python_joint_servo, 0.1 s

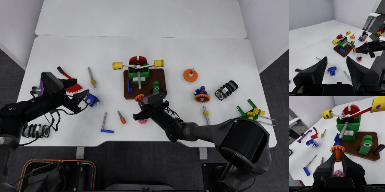R joints 54 105 -35 23 -35 4, 290 2 90, 66 53 -52, 47 -84 -26, 18. L joints 21 65 -33 -74 53 104, 286 226 236, 66 -58 -48, -66 -75 0, 57. Camera -1 3 849, 39 -1 -92, 1 -100 2
right.servo_j([0.949, 1.840, -0.618, 0.409, -0.611, 0.071])
right.gripper.move(0.018)
left.servo_j([0.373, 1.131, -0.571, -1.289, 0.924, 1.819])
left.gripper.move(0.057)

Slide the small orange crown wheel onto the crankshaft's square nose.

right.servo_j([1.001, 1.853, -0.614, 0.515, -0.710, 0.219])
right.gripper.move(0.000)
left.gripper.move(0.058)
